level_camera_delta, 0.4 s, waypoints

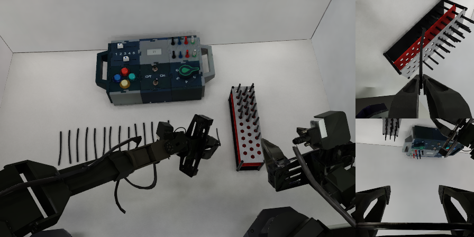R 188 545 218, -30 57 77, -95 -6 -32, 71. L 85 768 296, 63 69 35, 29 -63 72, 3. Camera 931, -2 90 43, 100 2 0

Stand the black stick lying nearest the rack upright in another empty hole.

R500500500 L562441511447486480497
